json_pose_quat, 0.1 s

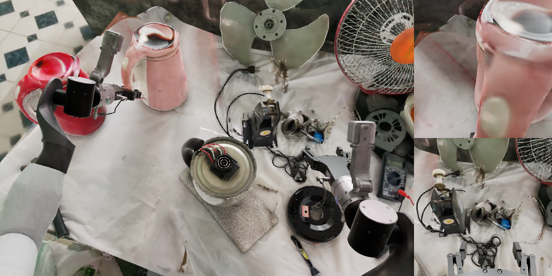R 463 -225 211, 80 13 -59, 15 -99 -2, 71. L 600 329 119, 63 -8 -77, -14 -99 -1, 35. Camera 129 1 901, 42 8 -91, 18 -98 0
{"right": {"position": [0.463, -0.225, 0.211], "rotation": [0.043, -0.889, -0.060, -0.452], "gripper": 0.071}, "left": {"position": [0.600, 0.329, 0.119], "rotation": [0.020, 0.940, -0.068, 0.335], "gripper": 0.035}}

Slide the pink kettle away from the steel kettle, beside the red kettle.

{"left": {"position": [0.599, 0.337, 0.122], "rotation": [-0.003, 0.941, 0.012, 0.339], "gripper": 0.000}}
